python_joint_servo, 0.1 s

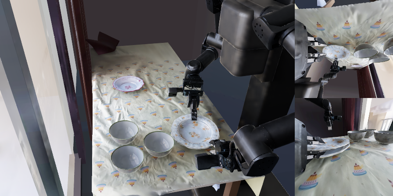R joints 19 -19 30 -103 -84 40 -10, 203 77 46, 23 86 -47, -12 -45 -88, 19. L joints 18 69 -8 -91 75 64 -51, 222 336 106, 0 -85 -52, 0 -52 85, 26. Camera 624 1003 826, -17 -82 -55, -98 20 0
right.servo_j([0.331, -0.336, 0.519, -1.804, -1.463, 0.702, -0.176])
right.gripper.move(0.019)
left.servo_j([0.320, 1.203, -0.133, -1.587, 1.315, 1.109, -0.892])
left.gripper.move(0.026)

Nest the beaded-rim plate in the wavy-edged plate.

right.servo_j([0.318, -0.355, 0.552, -1.819, -1.491, 0.671, -0.217])
right.gripper.move(0.022)
left.gripper.move(0.028)
